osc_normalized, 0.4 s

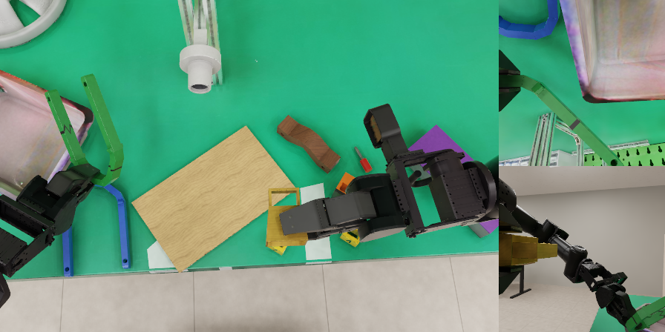R 347 -53 334, -17 99 0, 2 0 -100, 36. L 503 277 116, 69 -37 -62, 52 -35 78, 12. Camera 207 4 978, 33 -1 -94, -4 -100 0

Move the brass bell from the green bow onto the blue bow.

[0.000, 0.003, 0.001, 0.000, 0.000, 0.000, 0.57, 0.061, 0.240, 0.002, 0.076, 0.320, 0.319, 1.00]
